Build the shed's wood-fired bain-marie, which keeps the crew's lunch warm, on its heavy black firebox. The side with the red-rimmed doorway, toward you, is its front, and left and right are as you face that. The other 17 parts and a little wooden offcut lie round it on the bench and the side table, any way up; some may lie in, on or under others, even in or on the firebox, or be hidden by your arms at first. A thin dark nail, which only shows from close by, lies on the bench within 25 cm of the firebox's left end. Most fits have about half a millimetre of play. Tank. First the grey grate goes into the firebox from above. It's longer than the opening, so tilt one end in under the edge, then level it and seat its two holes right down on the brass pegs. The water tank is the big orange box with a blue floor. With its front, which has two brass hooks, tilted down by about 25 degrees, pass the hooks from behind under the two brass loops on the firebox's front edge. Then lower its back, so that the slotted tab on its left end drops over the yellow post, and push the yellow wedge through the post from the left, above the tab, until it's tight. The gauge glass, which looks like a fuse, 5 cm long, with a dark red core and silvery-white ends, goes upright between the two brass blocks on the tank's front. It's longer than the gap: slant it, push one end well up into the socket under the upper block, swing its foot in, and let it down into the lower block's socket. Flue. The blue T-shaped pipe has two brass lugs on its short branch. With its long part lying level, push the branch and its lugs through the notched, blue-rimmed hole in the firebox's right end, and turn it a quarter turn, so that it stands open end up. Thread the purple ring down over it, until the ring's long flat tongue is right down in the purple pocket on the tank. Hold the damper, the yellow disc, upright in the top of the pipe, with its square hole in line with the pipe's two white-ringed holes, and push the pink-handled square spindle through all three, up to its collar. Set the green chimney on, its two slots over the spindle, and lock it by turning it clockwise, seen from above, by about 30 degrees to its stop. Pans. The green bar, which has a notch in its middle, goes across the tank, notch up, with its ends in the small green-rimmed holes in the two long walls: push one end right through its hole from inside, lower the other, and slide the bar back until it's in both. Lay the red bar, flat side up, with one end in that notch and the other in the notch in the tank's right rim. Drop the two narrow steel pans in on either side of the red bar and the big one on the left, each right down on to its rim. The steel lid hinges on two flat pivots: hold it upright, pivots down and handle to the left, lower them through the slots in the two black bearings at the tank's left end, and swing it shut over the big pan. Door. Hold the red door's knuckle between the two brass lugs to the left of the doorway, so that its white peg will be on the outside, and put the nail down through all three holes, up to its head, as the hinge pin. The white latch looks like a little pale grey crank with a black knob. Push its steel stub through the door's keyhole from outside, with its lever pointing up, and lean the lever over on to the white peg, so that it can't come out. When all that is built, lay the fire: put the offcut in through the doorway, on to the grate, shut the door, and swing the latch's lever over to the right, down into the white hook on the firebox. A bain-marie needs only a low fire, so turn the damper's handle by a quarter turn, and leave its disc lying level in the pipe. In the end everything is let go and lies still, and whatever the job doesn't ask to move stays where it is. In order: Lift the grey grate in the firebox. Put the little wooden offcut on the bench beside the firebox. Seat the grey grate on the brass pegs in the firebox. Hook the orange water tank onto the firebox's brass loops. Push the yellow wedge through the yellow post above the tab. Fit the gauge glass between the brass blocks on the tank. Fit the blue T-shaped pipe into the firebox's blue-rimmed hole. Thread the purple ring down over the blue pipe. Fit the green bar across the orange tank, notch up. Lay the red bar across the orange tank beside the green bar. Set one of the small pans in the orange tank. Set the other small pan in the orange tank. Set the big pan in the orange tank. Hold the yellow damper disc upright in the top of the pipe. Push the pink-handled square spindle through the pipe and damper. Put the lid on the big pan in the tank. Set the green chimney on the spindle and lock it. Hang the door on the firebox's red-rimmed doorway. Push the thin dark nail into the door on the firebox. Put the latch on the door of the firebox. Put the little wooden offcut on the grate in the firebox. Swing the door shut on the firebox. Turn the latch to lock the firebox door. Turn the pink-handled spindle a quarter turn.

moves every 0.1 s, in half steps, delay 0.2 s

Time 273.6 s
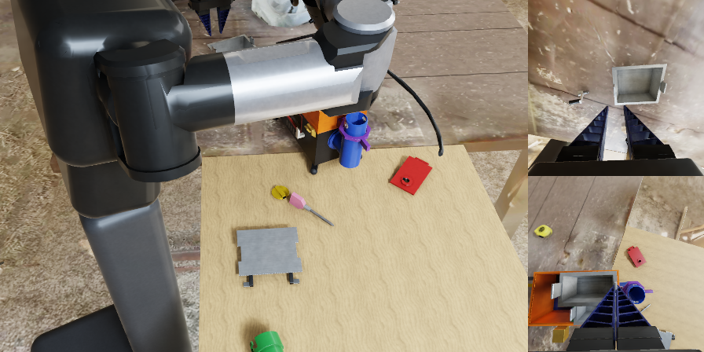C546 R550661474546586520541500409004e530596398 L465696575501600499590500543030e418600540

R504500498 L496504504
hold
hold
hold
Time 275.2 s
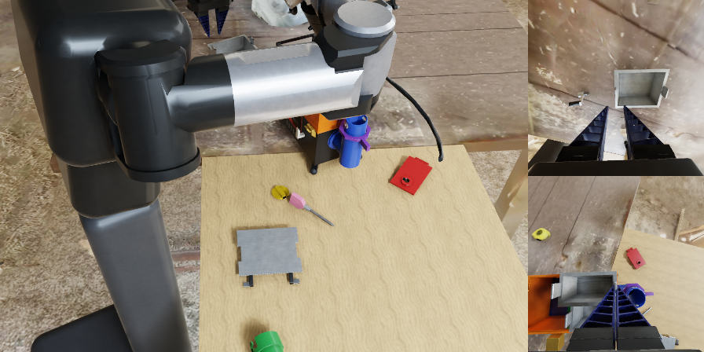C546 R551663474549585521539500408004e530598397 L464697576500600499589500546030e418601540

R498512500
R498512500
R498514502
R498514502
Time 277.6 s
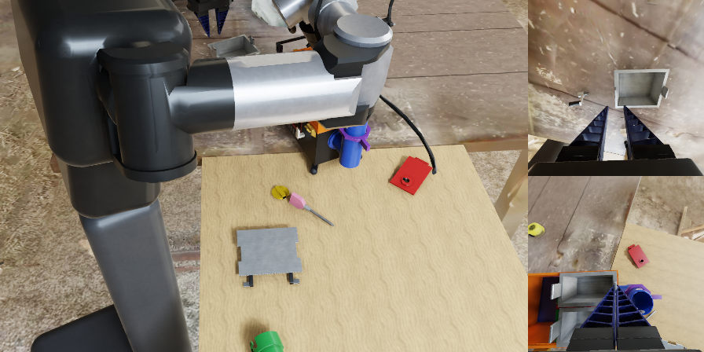C546 R551672474549585521539500408004e529603398 L464697576500600499589500546030e418601540

hold
R500502500
hold
R500500500
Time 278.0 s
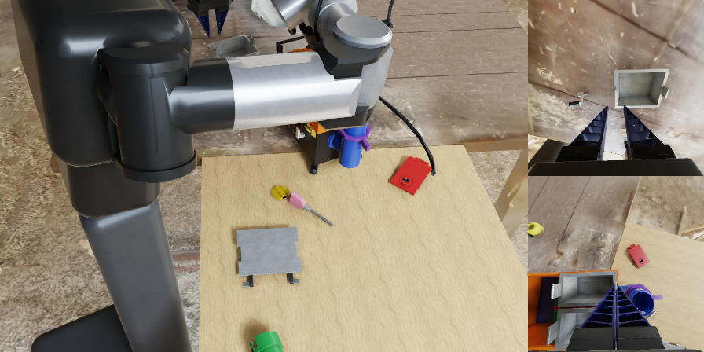C546 R551673474549585521539500408004e529603398 L464697576500600499589500546030e418601540

hold
hold
hold
R500500500500500500519
R500500500500500500519
R498500500500500500513
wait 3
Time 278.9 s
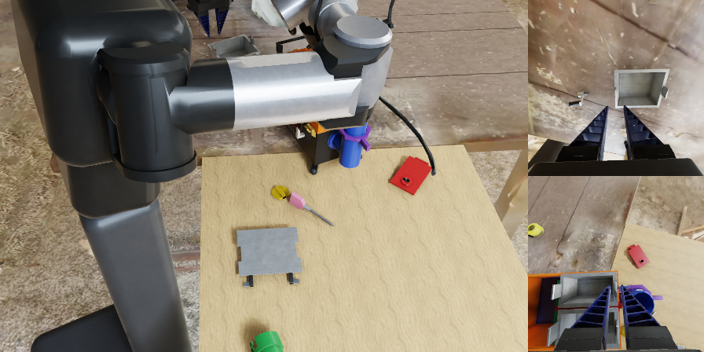C546 R551673474549585521539500408021e529603398 L464697576500600499589500546030e418601540

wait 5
L500516500
L500532500
L498540500
L496536502
L496524502
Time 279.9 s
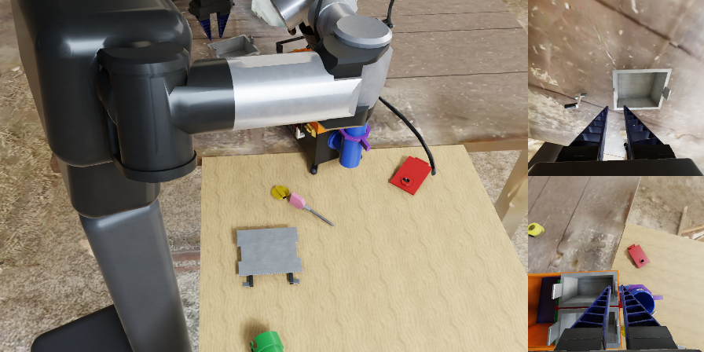C546 R551673474549585521539500408021e529603398 L465701576500600499589500546030e419603539

L494520501
L496520500
L496520498
L496516500
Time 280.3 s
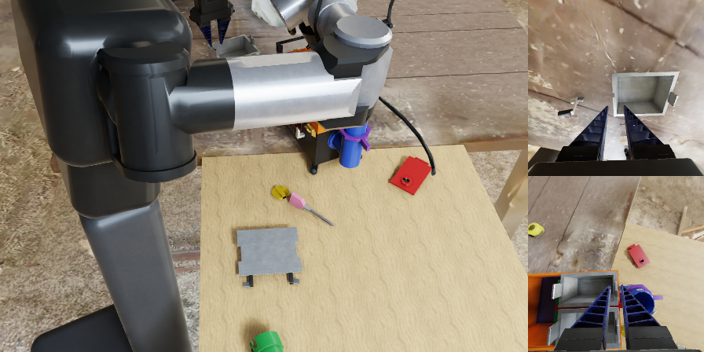C546 R551673474549585521539500408021e529603398 L465706576500600499589500546030e421606539

L496512500
L496508500
L496508500
L496512500
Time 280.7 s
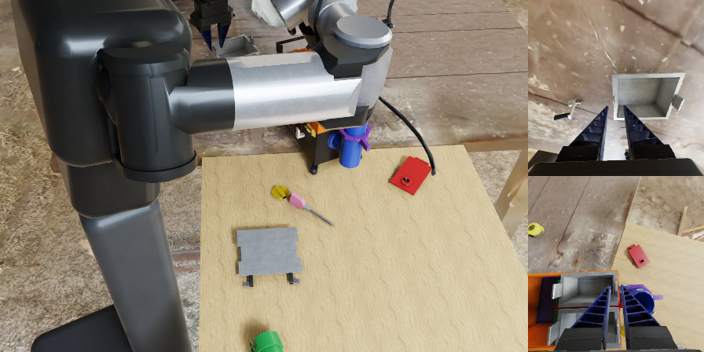C546 R551673474549585521539500408021e529603398 L465708576500600499589500546030e422608539

L498510500
L498508500
L498506502500502500500
L498504500
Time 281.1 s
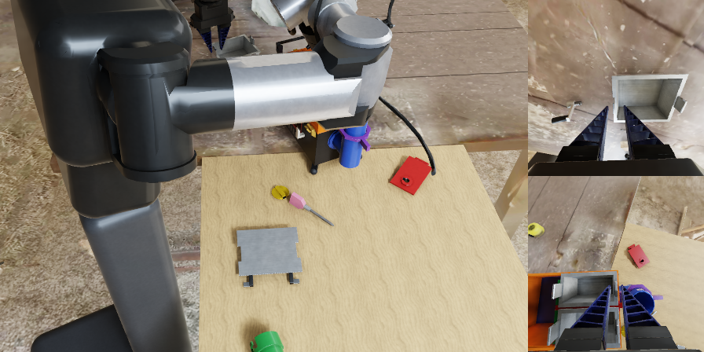C546 R551673474549585521539500408021e529603398 L465710576500600499589500546030e422609538

hold
hold
hold
hold
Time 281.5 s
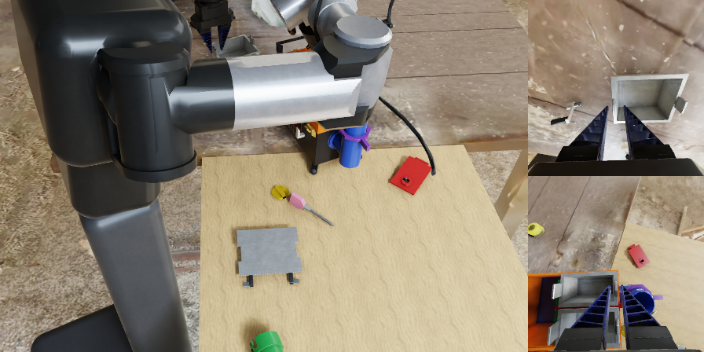C546 R551673474549585521539500408021e529603398 L465711576500600500589500545030e423610538

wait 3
L500500500500500500470
L500500500500500500470
L500500500500500500484
hold
hold
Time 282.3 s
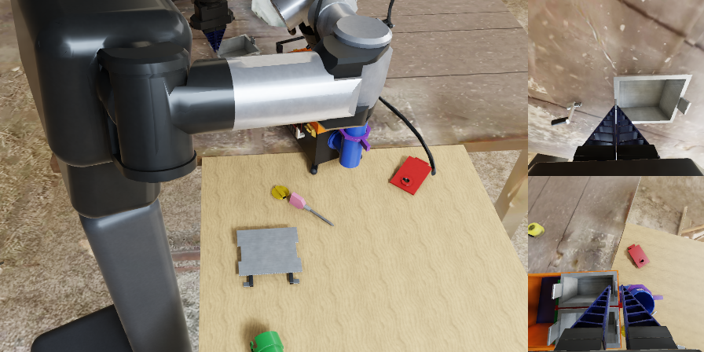C546 R551673474549585521539500408021e529603398 L464711576500600499589500545004e423610538

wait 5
R489482493 L500476500
R479462488 L502452500
R480458486502506502500 L511436493
R484466482504512502500 L522434479
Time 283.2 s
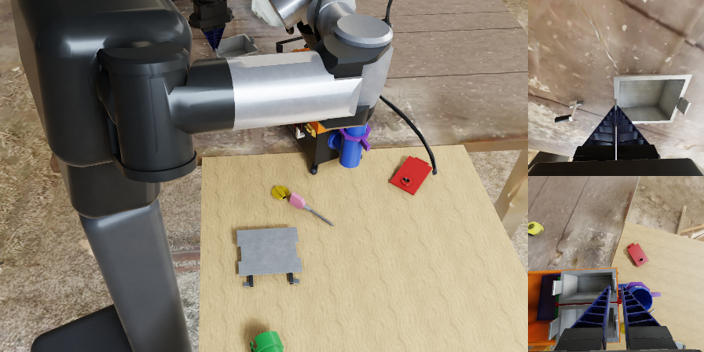C546 R550672473549585520539500408021e530603397 L464710576499600499589501545004e422609538

R486474482504512502500 L523438475
R490486481504516504522 L527440473
R497498476506522503522 L529440468
R499504474506522503512 L530438464
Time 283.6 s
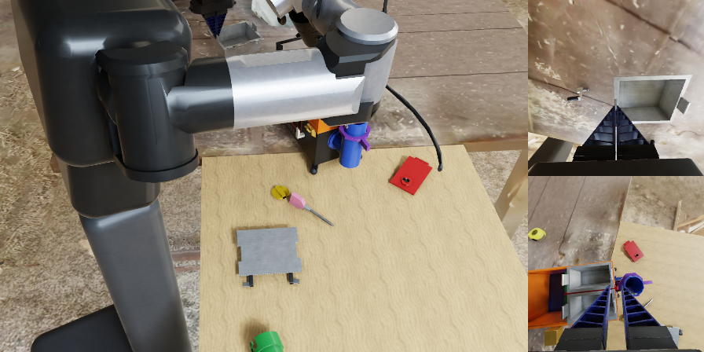C546 R546665469549585518531503405026e531599395 L466696572499600499589501546004e418599540

R497504476506522501500 L528438464
R499504476506524501500e503488492 L530438464
R499504476506522503500e503482490 L532438464502504498497
R502500486502512502500 L522460479
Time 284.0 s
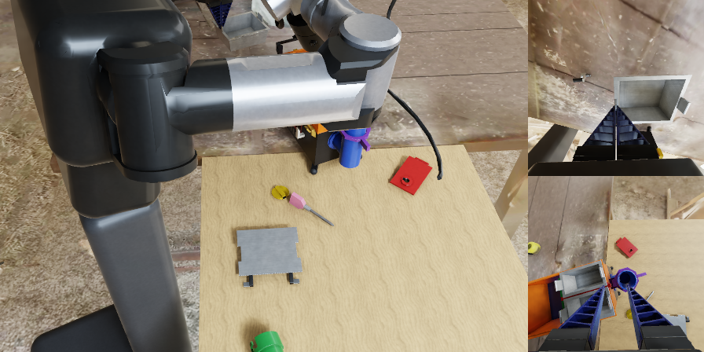C546 R545666464550586513514508401043e531600394 L471684565499600499589501546004e416593540

R498502486502512502500 L522462477
R500504480506520501500 L525454469
R499506476506524503500 L538442459e506494499
R501504488502514502500e502482496 L523464477
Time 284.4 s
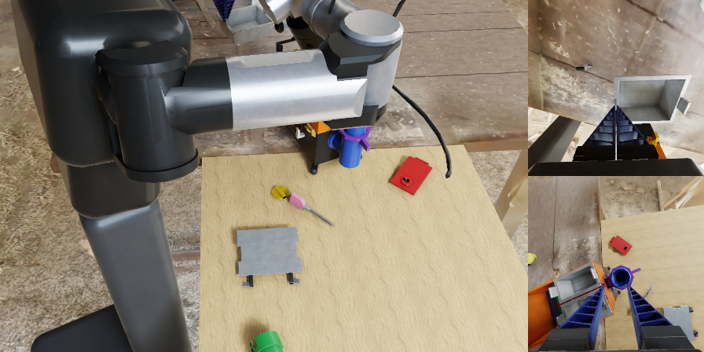C546 R545666460550586510501511401043e532598392 L475675559499600499589501545004e415590539

R499504488502514502500e502478496 L525470471
R502502482506520501500 L526462461500502500497
R499506478506522503500 L541450451500506498497
R498506486502512502500 L525468471
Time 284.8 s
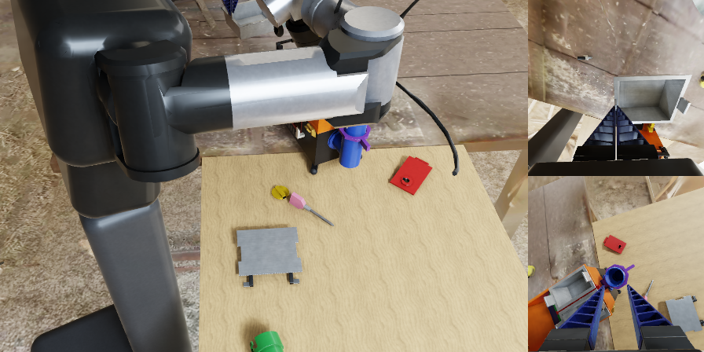C546 R544668457550587506487514402043e532596391 L479668552499600500589501545004e417589539

R497504488502514502500e500486498 L527472469
R496506484506522503500e502482496 L531466458
R500506482506522501500 L542458447
R499504488502512502500 L527472469
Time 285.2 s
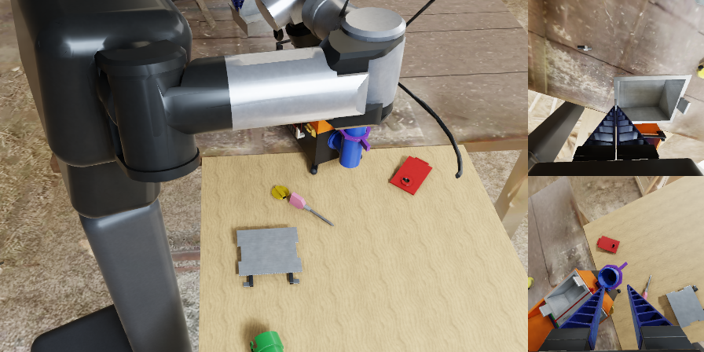C546 R543669453548588502473517405043e532596390 L484661545498600499590502544004e420587539

R497506490502512502500 L528476466502504498497
R496508486506520503500 L533472454
R494510485506524503500e501490494 L541466441
R497506490504514502500e500480500 L526476467
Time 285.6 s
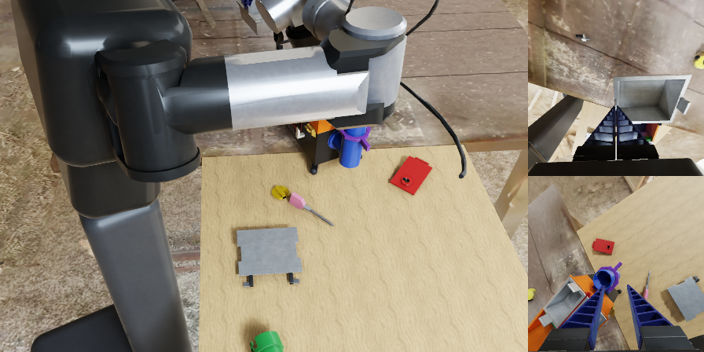C546 R543670451547588499464519409043e532595389 L489656538498600500590501544004e425587538

R499504492504512502500 L528482464
R497508488504520504500 L535484452500502498497
R492510487504524504500 L543482441
R495506493504514502500 L526486465
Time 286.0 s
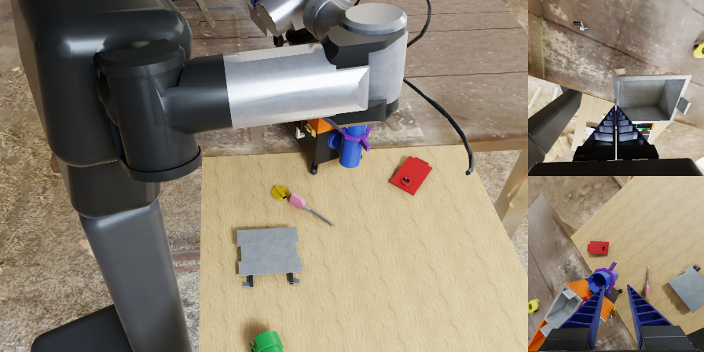C546 R542672448545589497451522415043e533594389 L495652529499600500590501543004e431587537

R495506495504512502500 L528496464e529486487
R495510491506520503500e500490500 L535504452502502500497e540488483
R493512489506524503500e500490500 L541506441
R499504494502512500500 L526502467
